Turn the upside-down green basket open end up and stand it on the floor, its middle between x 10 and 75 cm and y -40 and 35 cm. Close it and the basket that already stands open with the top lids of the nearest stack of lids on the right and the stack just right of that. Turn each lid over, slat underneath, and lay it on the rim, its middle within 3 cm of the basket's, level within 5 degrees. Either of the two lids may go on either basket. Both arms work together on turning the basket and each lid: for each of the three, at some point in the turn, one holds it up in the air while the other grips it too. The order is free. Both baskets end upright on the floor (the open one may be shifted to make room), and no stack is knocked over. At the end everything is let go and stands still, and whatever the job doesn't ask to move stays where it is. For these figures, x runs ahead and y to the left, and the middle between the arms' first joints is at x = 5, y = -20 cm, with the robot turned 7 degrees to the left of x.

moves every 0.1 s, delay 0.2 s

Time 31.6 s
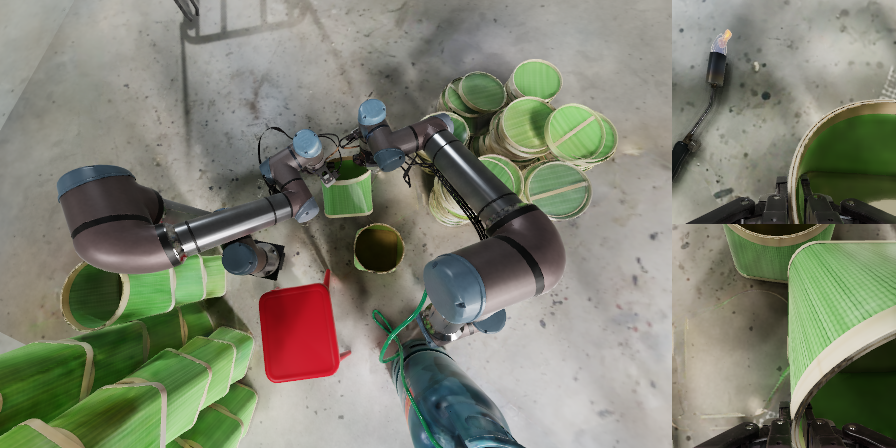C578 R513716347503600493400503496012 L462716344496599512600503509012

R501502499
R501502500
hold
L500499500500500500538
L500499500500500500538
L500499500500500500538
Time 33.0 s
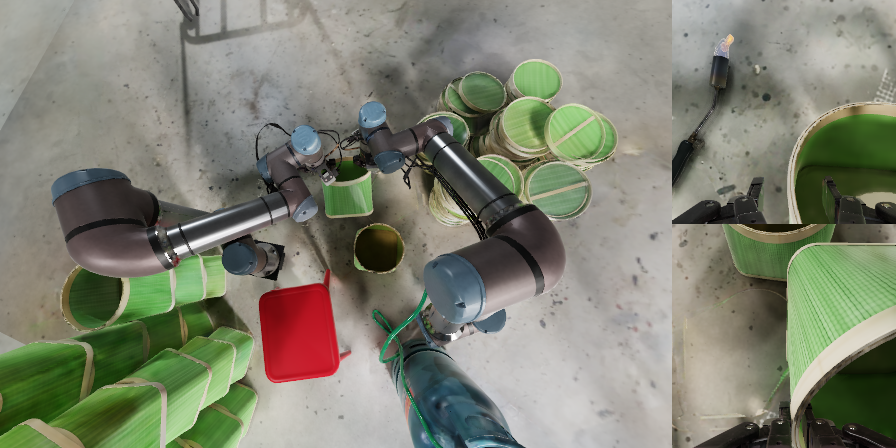C578 R513718347503600494400503497012 L462709343496599512600503509050

R470524469534503502490 L497479499
R462528464538503503490 L498489500
R457529460540502503490 L499495500
R458530460538502503490 L499498500
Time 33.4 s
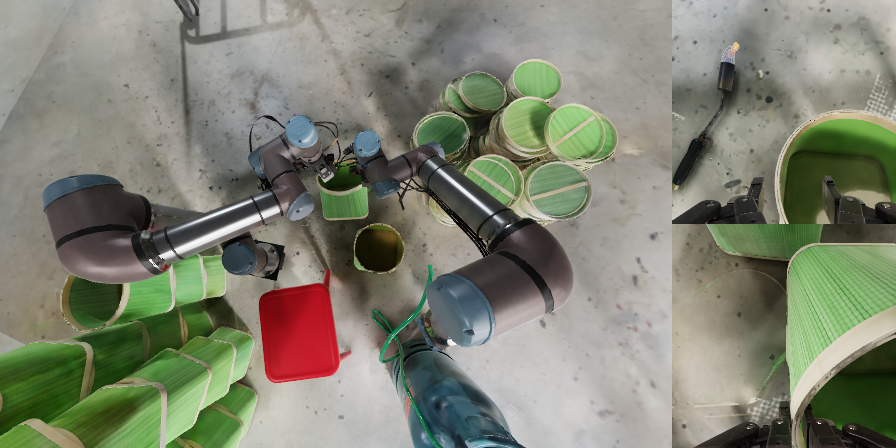C578 R509723342503599515400503499012 L462699343496599512600503509050

R460529461535501502490
R469526467527501502490
R477520473521501501490
R485513482513501501490
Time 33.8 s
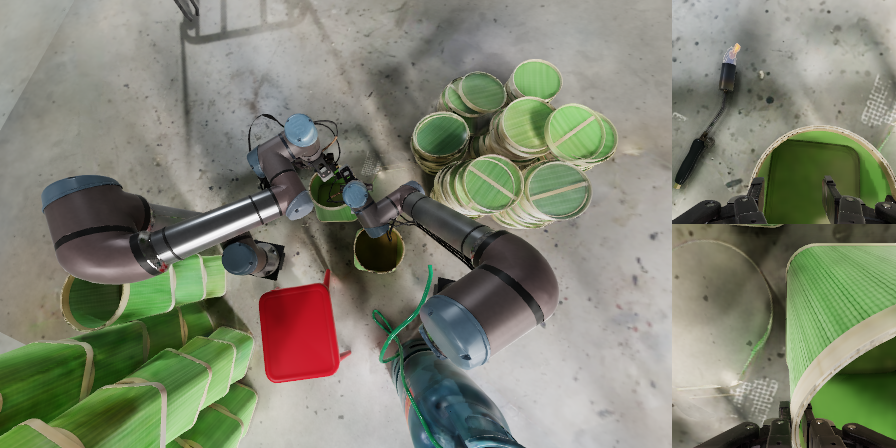C578 R499731333502589545400501501012 L462698343496599512600503509050

R491507489508501501490
R495504494504500501490
R497501497
R498500498
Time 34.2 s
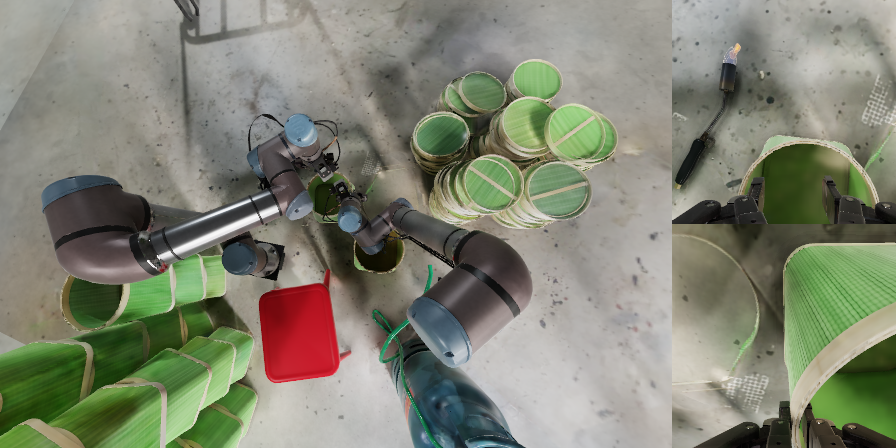C578 R494735328501582557400500502012 L462698343496599512600503509050

hold
hold
hold
hold
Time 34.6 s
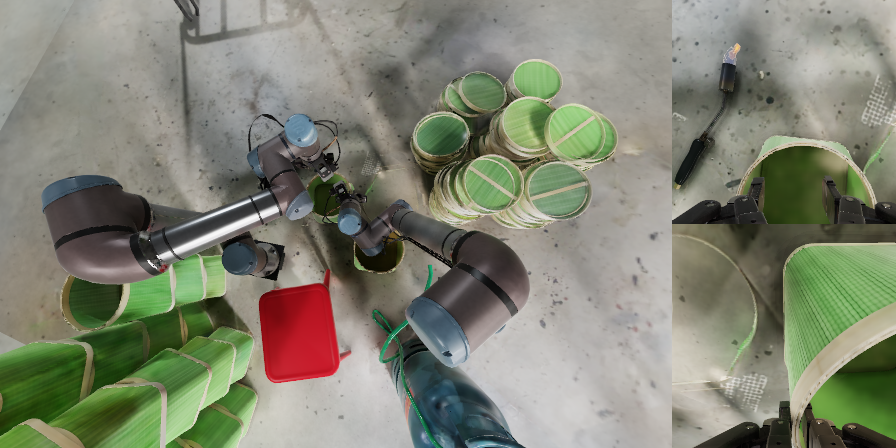C578 R494735328501582558400500502012 L462698343496599512600503509050

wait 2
R501506502498500501490
R502512502497500503490
R503519503496500504490
R503523503497501504490
R502522502498501503490
R502520501
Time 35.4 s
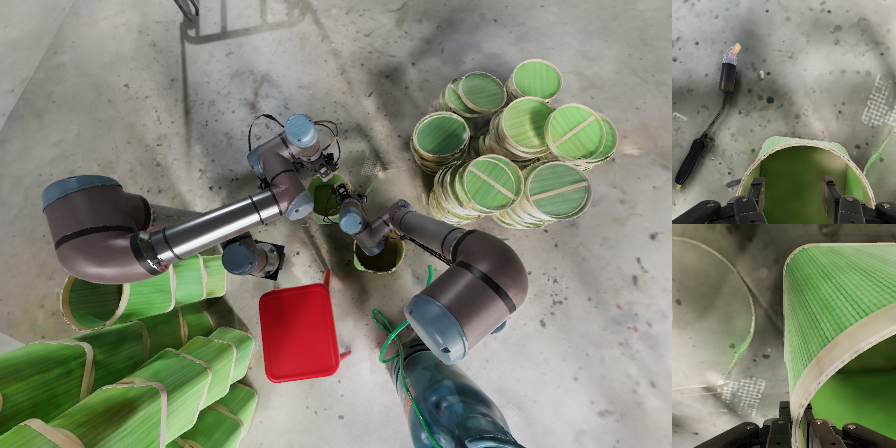C578 R494737328499583556400498502012 L462698343495599512600503509050

R501515501499500501538
R501509500499500500538
R501505500499500500538
R501503500500500500538
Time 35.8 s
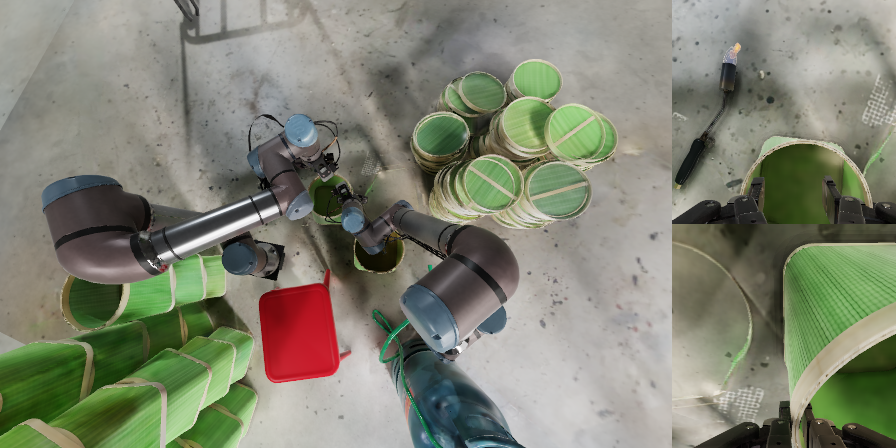C578 R494742328498583555400496502012 L462698343495599512600503509050

R501496496500500500529
R501490493500500500513
R502475483500500500486
R502460475500500500486
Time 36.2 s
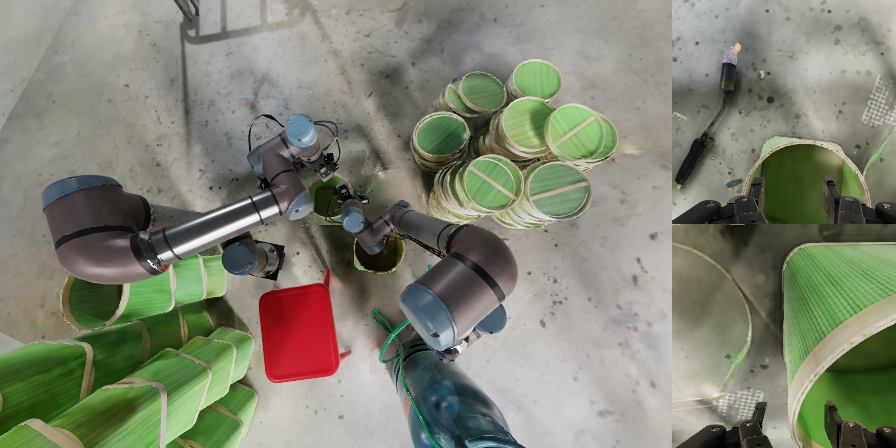C578 R494743328498584555400496502050 L462698343495599512600503509050

R512453474498501500486
R522449476496501500490
R546450487493502499500
R568452497489503499500
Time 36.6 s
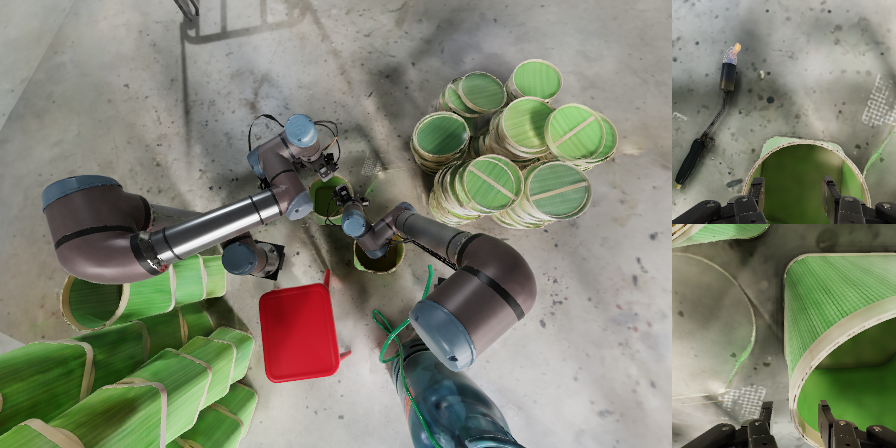C578 R495735323498584555400496503038 L462698343495599512600503509050

R589456507486505499500
R603459513484506500500
R612461516483507500500
R616462516483507501500
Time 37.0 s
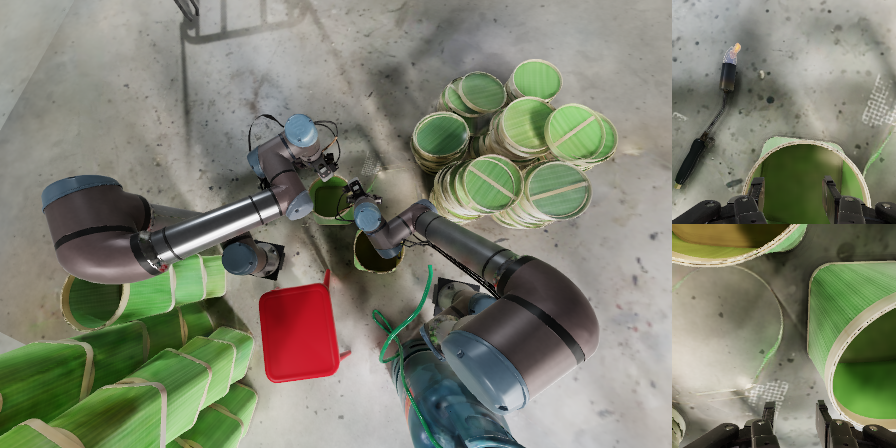C578 R510723322500588548400497505036 L462698343495599512600503509050

R618461516483507501500
R619459515484507502500
R619457515485507502500
R618454515486507502500
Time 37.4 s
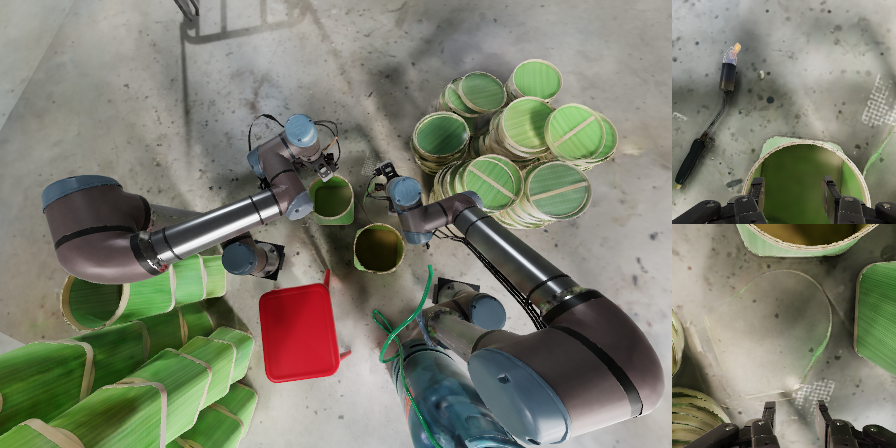C578 R537714326502594534401498511036 L462698343495599512600503509050

R618454514486506502500
R618453514486506502500
R618454513486506503500
R618456511487506503500
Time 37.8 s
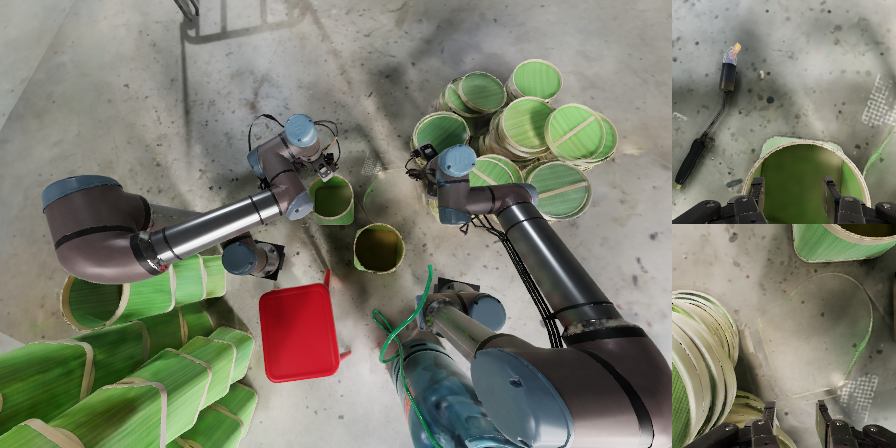C578 R566704331503597522401499517036 L462698343495599512600503509050

R609461508489506504500
R600465505490505505500
R578474502492504504500
R560480500494503504500
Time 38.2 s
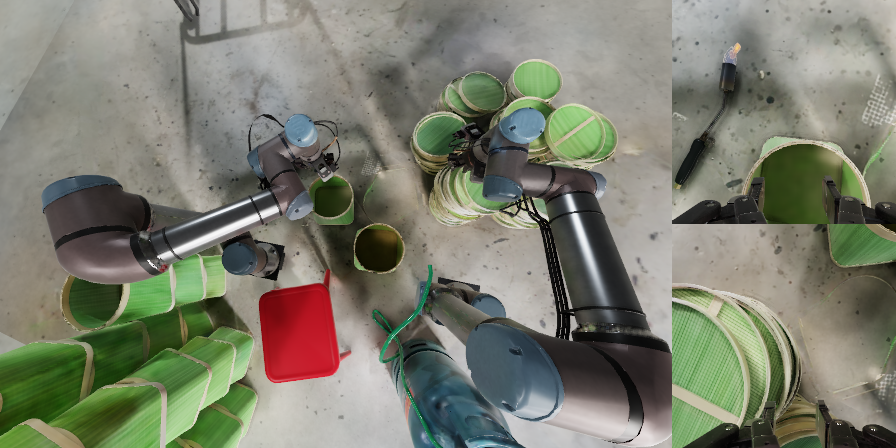C578 R594694334501599511402499522036 L462698343495599512600503509050

R538487499496502503500
R523492499498501502500
R512496499
R506498500
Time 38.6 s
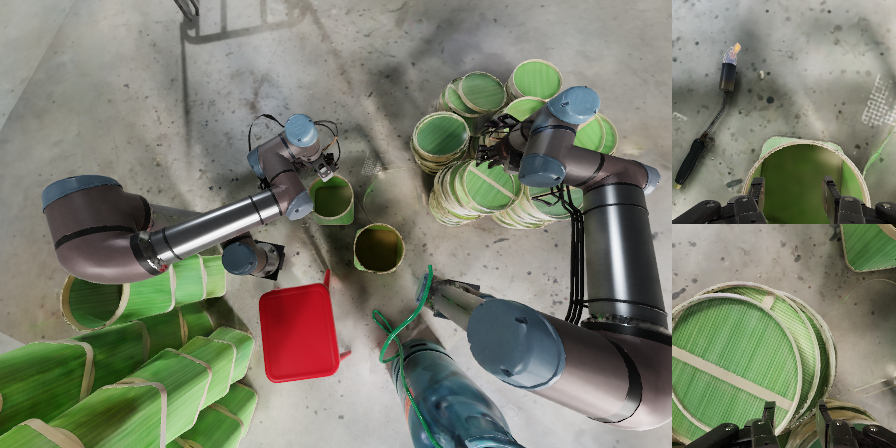C578 R609689334498600506403497525036 L462698343495599512600503509050

R503499500
hold
hold
hold
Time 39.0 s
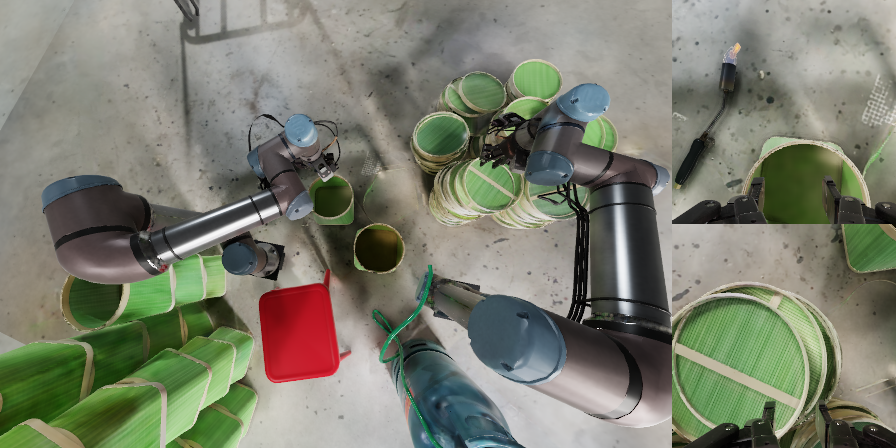C578 R612688334498600505403496525036 L462698343495599512600503509050

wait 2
R497506499 L505498500497500498510
R495511499 L511496500495499497510
R489527497500499502500 L528489499488497494510
R484542495501499504500 L542483499483496491510
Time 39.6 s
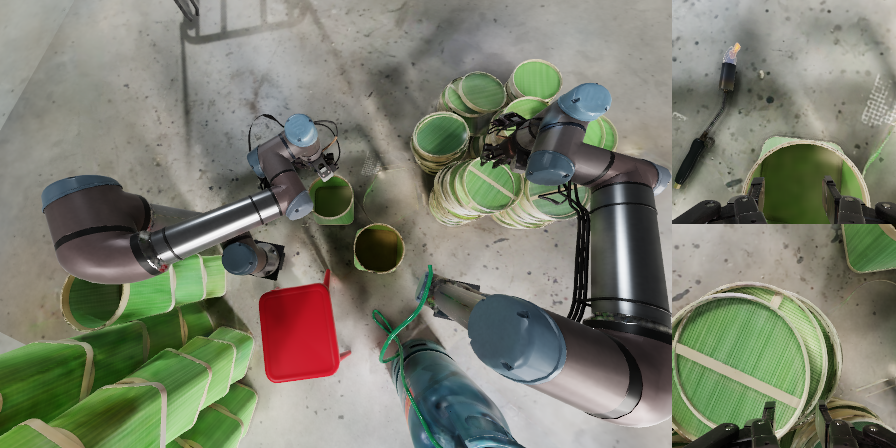C578 R612688334497600505403496525036 L462698343496599512600503509050

R482552494501498505500 L563473499474493486506
R481558494501498505500 L580465500467492482500
R485552496501499503500 L593459501461490478500
R489545497 L602454502456489476500
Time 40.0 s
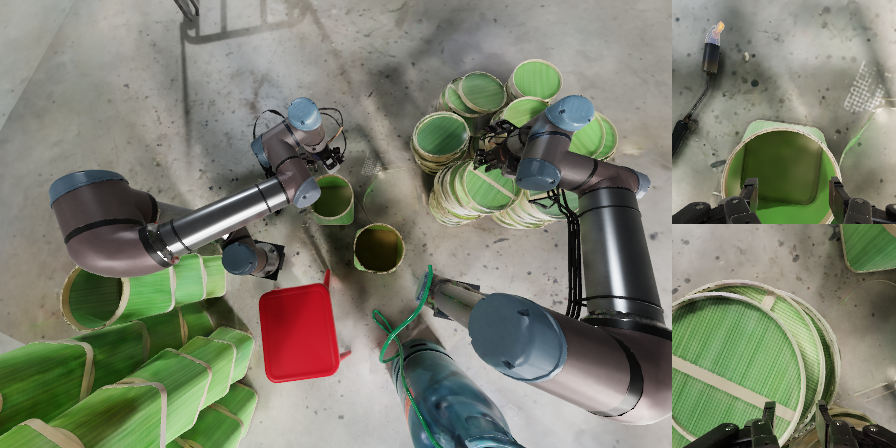C578 R609696333495600506403494525036 L471694342503600498599497512060

R492538499 L606452503454489475500
R494533500 L607451503454489475500
R496527500 L597454504458490478500
R497523500 L587458505462492480500
